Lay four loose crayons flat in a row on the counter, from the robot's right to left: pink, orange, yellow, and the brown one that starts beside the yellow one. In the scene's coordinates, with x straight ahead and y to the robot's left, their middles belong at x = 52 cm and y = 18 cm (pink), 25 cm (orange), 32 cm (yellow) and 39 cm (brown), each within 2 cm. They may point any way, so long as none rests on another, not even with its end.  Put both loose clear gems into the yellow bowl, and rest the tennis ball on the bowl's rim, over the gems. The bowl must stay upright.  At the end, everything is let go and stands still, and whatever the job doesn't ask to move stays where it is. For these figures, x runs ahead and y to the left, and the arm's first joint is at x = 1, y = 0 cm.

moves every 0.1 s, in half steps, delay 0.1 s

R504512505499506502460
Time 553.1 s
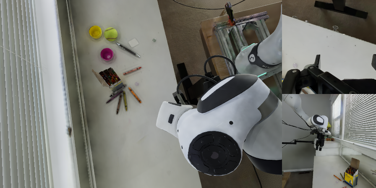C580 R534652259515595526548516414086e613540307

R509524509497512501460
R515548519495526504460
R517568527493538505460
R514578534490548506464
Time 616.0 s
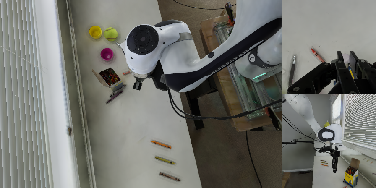C580 R495680297499600503471502404018e591547315

R435500547494498499490
R429504549494498499490
R428506551494498499490
R422506559494496499490
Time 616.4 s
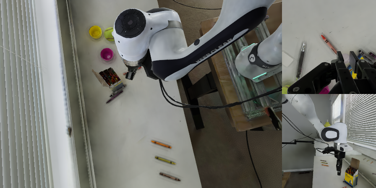C580 R488679306499600503471503404018e587549317

R430504547494496499490
R428506551494498499490
R425506553494498499490
R419504559494498499490
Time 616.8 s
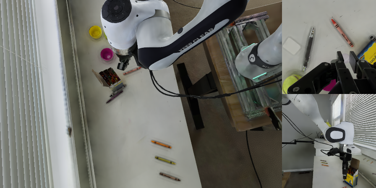C580 R480679315499600503471503404018e582552320

R429504549494496499490
R427506552494496499490
R425506553492496498490
R419506559494498499490
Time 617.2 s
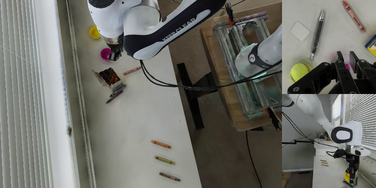C580 R473679325500600503471503404018e577556323

R427506550494498499490
R426508551493498501490
R422508554493496501490
R417506560493496501490
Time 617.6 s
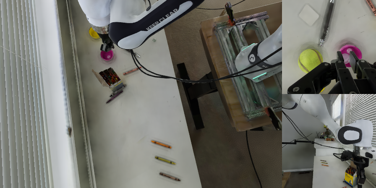C580 R465679334500600503471503404018e572561326

R427506550491498500490
R425508553491498500490
R421510556493496501490
R416510562493496501490
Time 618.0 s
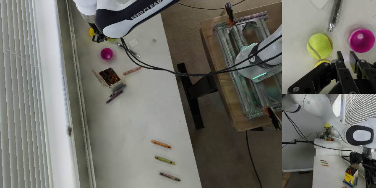C580 R456679345501600503471503404018e566568329

R426510551493496501490
R428528546493498501490
R434540540492498503490
R439548534492496503490
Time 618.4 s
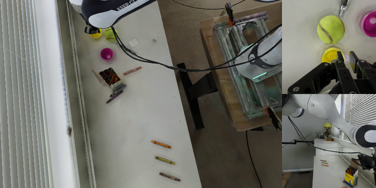C580 R449680352501600503471504404018e561575332

R446548530492496503490
R450540526493496501490
R459534517493498501490
R466530509492498503490
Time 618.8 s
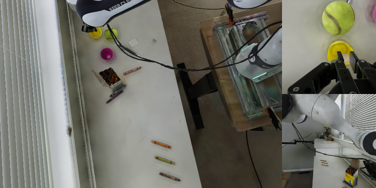C580 R445686356501600503471503404018e557583334

R473528504494498503490
R479526501494496503490
R481524501494496503490
R479524501494496503490
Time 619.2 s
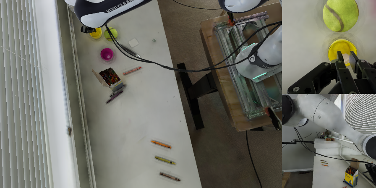C580 R444689357502600503471503404018e555586335

R478524502494498503490
R478518502494498503490
R481514501494498503490
R481510501494498503490
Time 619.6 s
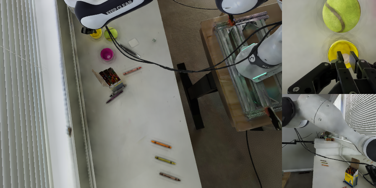C580 R444692357502600503471503404018e554588335

R482506500494498503490
R484506501494498503490
R485506499494498503490
R488508501495498504490
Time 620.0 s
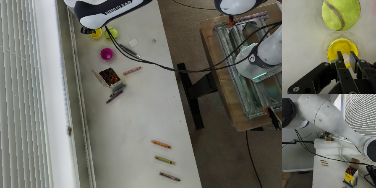C580 R442692357501600502471502404018e554589335

R492506503
R495504502
R494500499
R495500497
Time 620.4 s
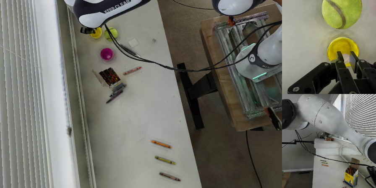C580 R442692357501600500472500404018e554590335

R496500498
hold
hold
hold
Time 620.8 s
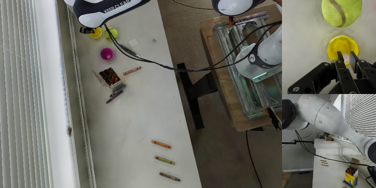C580 R441692357500600500472500404018e554590335

hold
R504500497
R504500497
R504500497
R504500497
R504498497
R504498497
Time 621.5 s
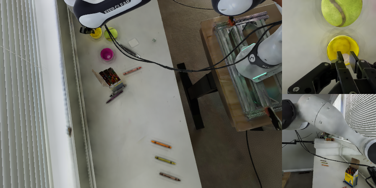C580 R441693357500600500472500404018e554590335

R503496499
R503496499
R503496499
R503496499
R504502502
R505508503
R506516505
R507520508
R505516507
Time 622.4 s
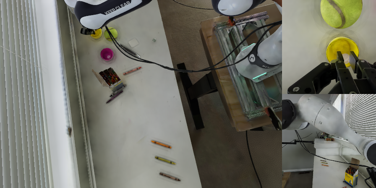C580 R442694357500600500472500404018e554590335

R504510509
R502506510500500500514
R501504512500500500506
R501502512500500500506
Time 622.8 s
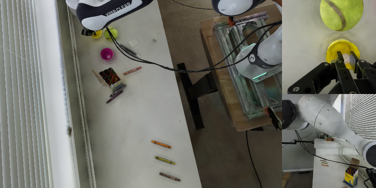C580 R442695357500600500472500404025e554590335

R499502511
R500502509
R499502506
hold
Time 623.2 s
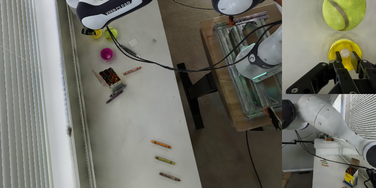C580 R442695358500600500472500404024e554590336

hold
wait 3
R498482499
R498460499
R522428496500500500514
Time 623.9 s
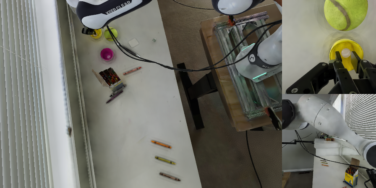C580 R442695358499600500472500404024e555588336

R552402491501500498514
R588414487499500497511
R615436483
R632462481
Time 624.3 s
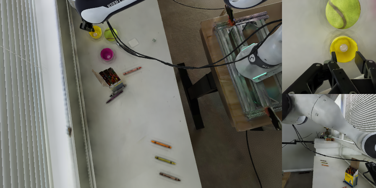C580 R447684358499600501472501404038e559580335

R611482481
R610490479
R611492477
R618492478
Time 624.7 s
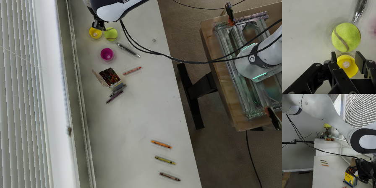C580 R462683356500600501472501404038e568567334

R599488479
R601486480
R603484480
R612484480
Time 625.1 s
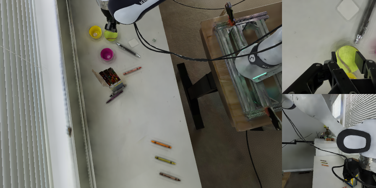C580 R472683355500600501472501404038e574560332

R594484484
R597484483
R600484482
R607486481
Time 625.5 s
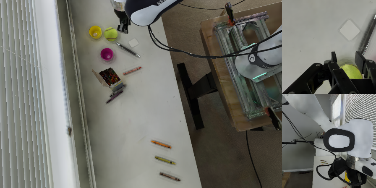C580 R485683353501600501472501404038e582554331

R590486484
R592488485
R596490485
R603494484
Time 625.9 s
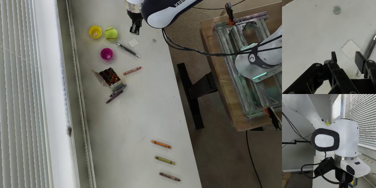C580 R499684351501600500473501404038e590548328

R586492486
R571510490
R557524491
R547536493
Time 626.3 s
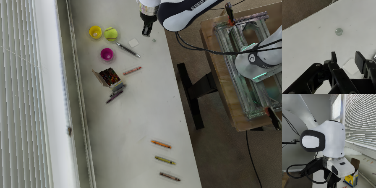C580 R508686350501600500473500404038e595546327

R539538495
R530532498
R519520503
R509518505
